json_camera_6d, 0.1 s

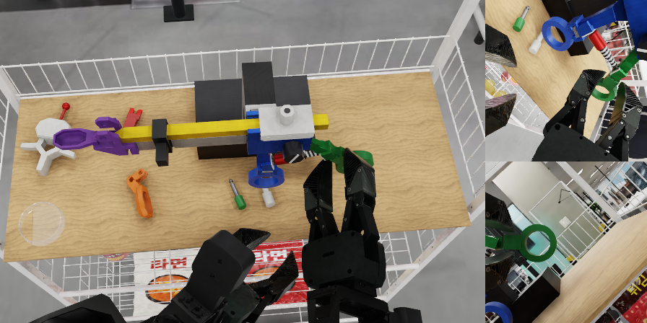R 121 -2 717, 3 -87 49, -70 33 64, 27. L 45 116 757, 53 -32 78, 76 58 -28, 35. Camera 774, 0 -43 -90
{"right": {"position": [0.121, -0.002, 0.717], "rotation": [0.717, 0.358, 0.598, -0.696, 0.333, 0.636], "gripper": 0.027}, "left": {"position": [0.045, 0.116, 0.757], "rotation": [0.369, -0.746, -0.554, 0.762, 0.584, -0.280], "gripper": 0.035}}

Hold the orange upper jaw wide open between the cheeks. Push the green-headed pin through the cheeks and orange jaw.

{"right": {"position": [0.120, 0.016, 0.707], "rotation": [0.722, 0.355, 0.594, -0.692, 0.336, 0.639], "gripper": 0.027}, "left": {"position": [0.034, 0.122, 0.754], "rotation": [0.331, -0.766, -0.551, 0.796, 0.540, -0.274], "gripper": 0.020}}
